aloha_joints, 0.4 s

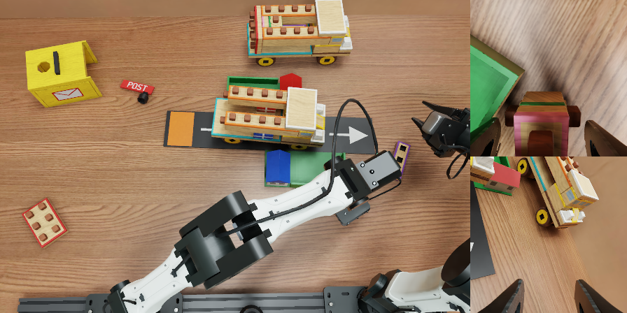R joints -38 95 58 -20 -63 -103, 368 -358 176, 76 53 -37, 60 -37 70, 37. L joints -64 132 106 -49 -1 -4, 222 -204 43, 13 -22 -97, -87 -50 0, 61. Camera 18 44 908, 34 -2 -94, -3 -100 1
[-1.109, 2.311, 1.841, -0.853, -0.011, -0.066, 0.65, -0.670, 1.653, 1.007, -0.352, -1.093, -1.799, 0.40]

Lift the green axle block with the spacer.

[-1.101, 2.308, 1.847, -0.854, -0.008, -0.066, 0.23, -0.670, 1.653, 1.007, -0.352, -1.093, -1.799, 0.40]
